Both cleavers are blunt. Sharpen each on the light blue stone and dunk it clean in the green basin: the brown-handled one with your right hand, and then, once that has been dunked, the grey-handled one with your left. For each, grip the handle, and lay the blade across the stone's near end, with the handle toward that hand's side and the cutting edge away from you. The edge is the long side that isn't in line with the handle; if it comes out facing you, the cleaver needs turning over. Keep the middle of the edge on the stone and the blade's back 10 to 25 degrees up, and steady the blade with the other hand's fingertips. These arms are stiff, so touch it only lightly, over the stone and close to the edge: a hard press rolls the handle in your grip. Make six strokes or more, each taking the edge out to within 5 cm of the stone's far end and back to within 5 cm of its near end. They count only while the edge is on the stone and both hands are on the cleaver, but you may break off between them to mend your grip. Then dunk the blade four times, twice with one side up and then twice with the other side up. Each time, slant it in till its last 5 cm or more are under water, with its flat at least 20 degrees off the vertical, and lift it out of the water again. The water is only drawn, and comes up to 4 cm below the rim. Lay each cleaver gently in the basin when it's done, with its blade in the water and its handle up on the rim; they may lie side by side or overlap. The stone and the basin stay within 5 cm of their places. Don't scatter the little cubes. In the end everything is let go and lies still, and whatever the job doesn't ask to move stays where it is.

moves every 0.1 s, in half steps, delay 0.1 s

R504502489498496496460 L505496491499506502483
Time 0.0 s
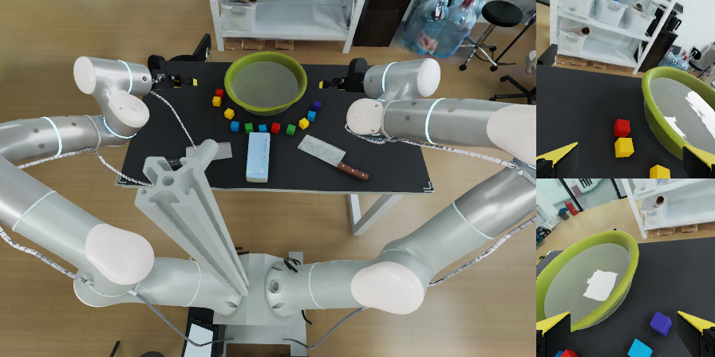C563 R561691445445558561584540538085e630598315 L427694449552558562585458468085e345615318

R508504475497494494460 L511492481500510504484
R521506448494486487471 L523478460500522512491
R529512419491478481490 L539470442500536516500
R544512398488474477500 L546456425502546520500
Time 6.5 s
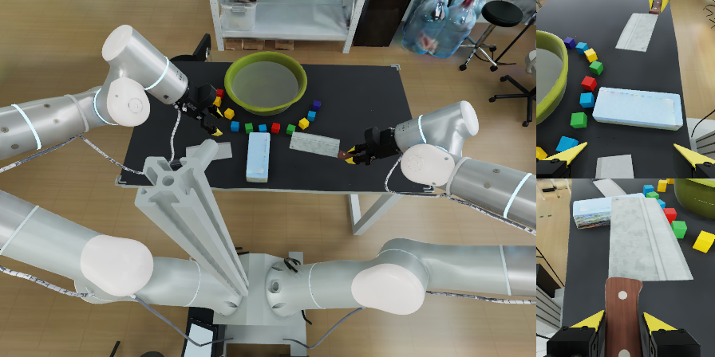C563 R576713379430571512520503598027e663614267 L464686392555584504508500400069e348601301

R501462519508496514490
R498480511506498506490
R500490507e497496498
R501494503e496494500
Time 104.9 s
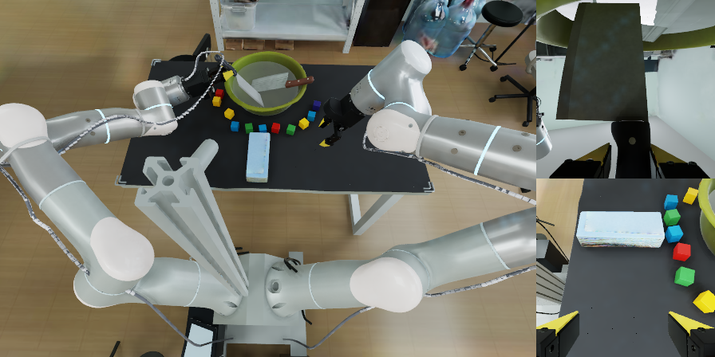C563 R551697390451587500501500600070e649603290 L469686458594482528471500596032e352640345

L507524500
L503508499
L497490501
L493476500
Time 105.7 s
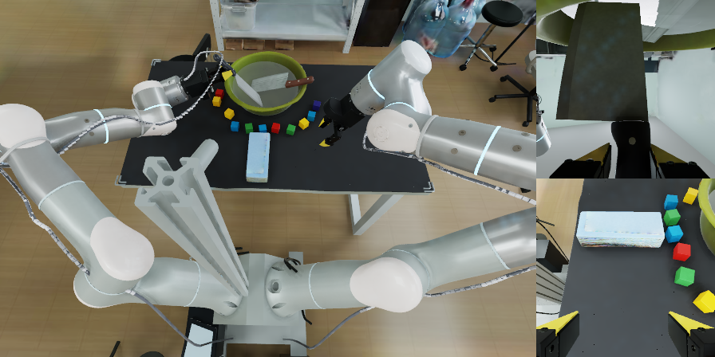C563 R551697390451587500501500600070e649603290 L468682458594482528472502596032e351639343

L482428494
L487446495
L496470491509506501490
L502482485517512503490
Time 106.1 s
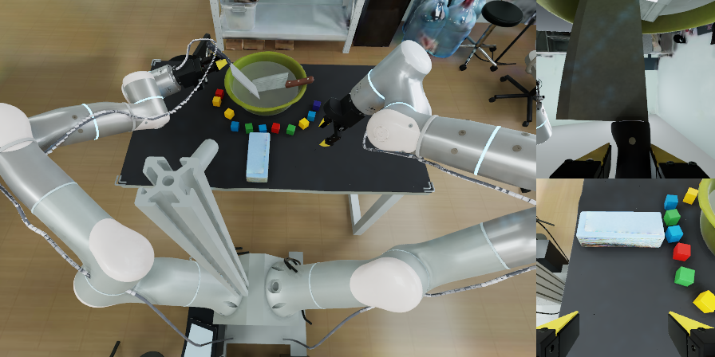C563 R551697390451587500501500600070e649603290 L465670457595482527473500596032e350633339

L503486479534524506490
L503490472546534508490
L504494474554538515490
L508496475557538522490
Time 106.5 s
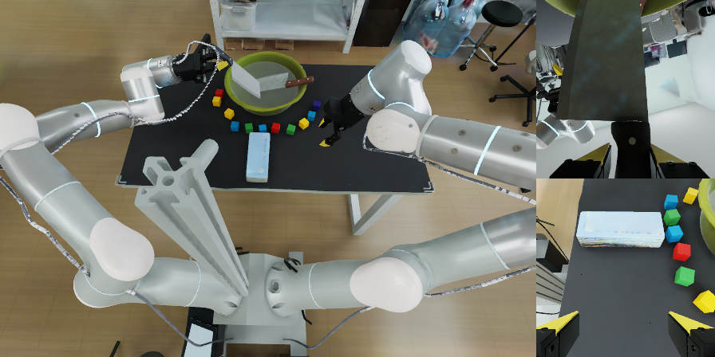C563 R551697390451587500501500600070e649603290 L468665448599483500495472596032e351637342

L515492474557538526490
L527488470557538529490
L537488468559538534490
L544490465556536540490
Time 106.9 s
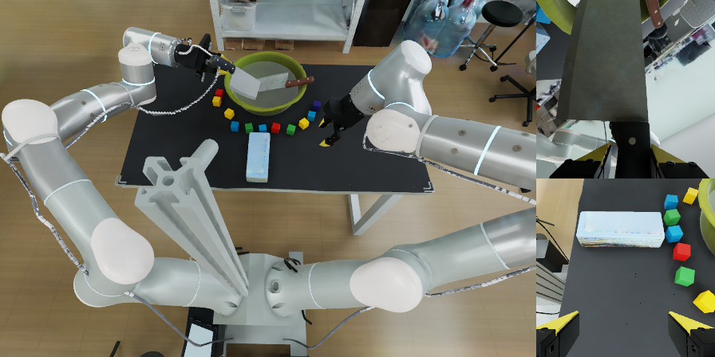C563 R551697390451587500501500600070e649603290 L471666438594509468531439573032e359639348

L551492465553536545490
L555496462551536548490
L562500462549534552490
L567506461547534555490
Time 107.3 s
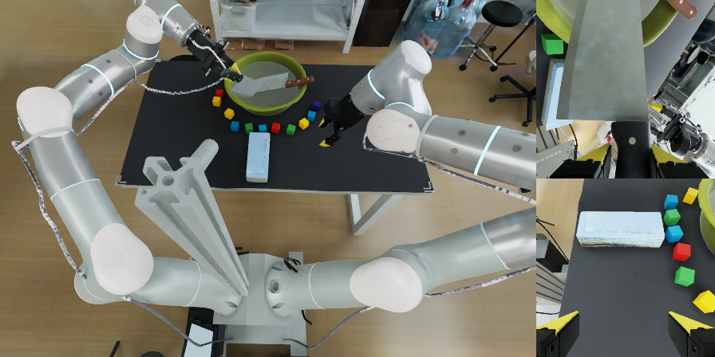C563 R551697390451587500501500600070e649603290 L478670430574552456567436538032e373630351

L572512461542534559490
L576516461535534562490
L579522465530532564490
L580526470526528562490
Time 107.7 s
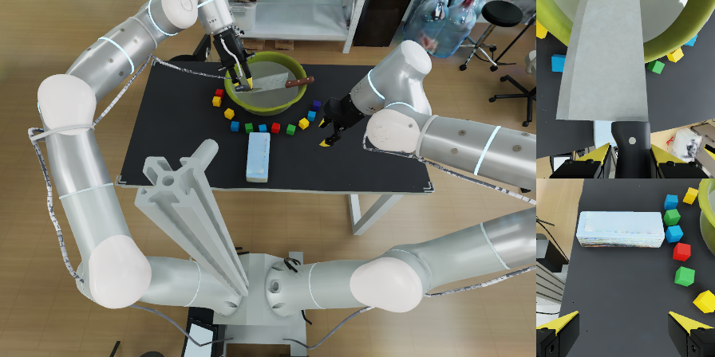C563 R551697390451587500501500600070e649603290 L487676423533586462594467506032e393619351

L568520479519520543490
L553512485512514528490
L523508497505506515490
L510502503503502506490
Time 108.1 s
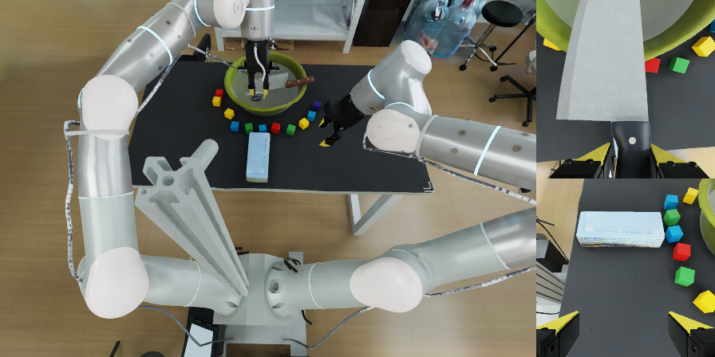C563 R551697390451587500501500600070e649603290 L497680418503595469599494491032e415615350

L502500504
hold
hold
hold
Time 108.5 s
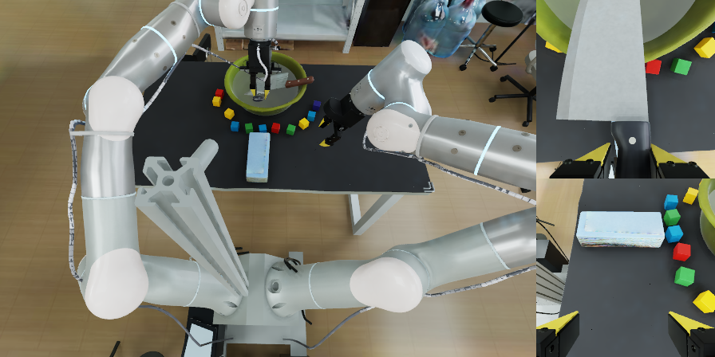C563 R551697390451587500501500600070e649603290 L497680419501595470599496490032e418616350

L503510506
L502522513
L502546524500498500490
L500568532
L499580534
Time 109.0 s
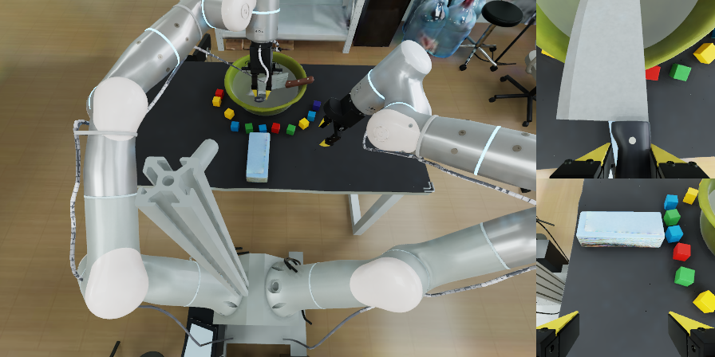C563 R551697390451587500501500600070e649603290 L498683421502596471599495490032e419617351

L500584532
L501566526
L501548519
L500524512
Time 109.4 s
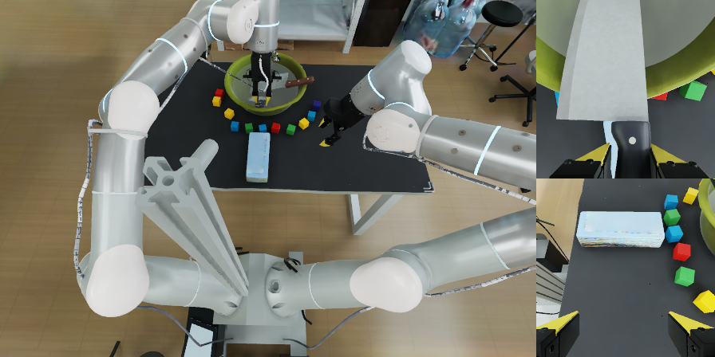C563 R551697390451587500501500600070e649603290 L498698427501595470599496491032e421624355

L499508506
L498490496
L498478492
L496452479
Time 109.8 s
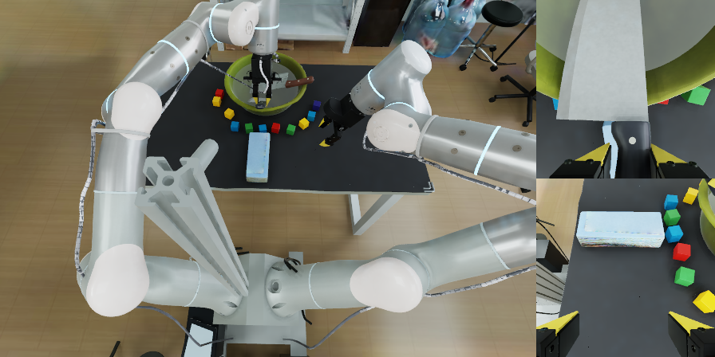C563 R551697390451587500501500600070e649603290 L498699428501595470600496491032e422625356

L497430470
L496418467
L498416468
L498434476
